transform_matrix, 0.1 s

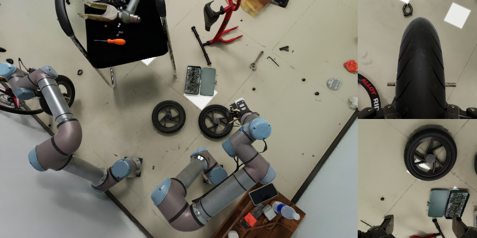R 370 -365 425, 47 0 -88, 0 100 0, 87. L 464 860 284, 1 9 -100, -19 -98 -9, 58. Camera 109 -94 1334, 21 6 -98, 8 -100 -4
right matrix: -0.881 0.004 0.472 0.370 0.004 1.000 0.000 -0.365 -0.472 0.002 -0.881 0.425; gripper: 0.087
left matrix: 0.982 -0.190 0.011 0.464 -0.191 -0.978 0.087 0.860 -0.006 -0.088 -0.996 0.284; gripper: 0.058

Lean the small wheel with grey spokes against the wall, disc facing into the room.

left matrix: 0.949 -0.315 0.013 0.447 -0.315 -0.946 0.079 0.860 -0.012 -0.079 -0.997 0.285; gripper: 0.017
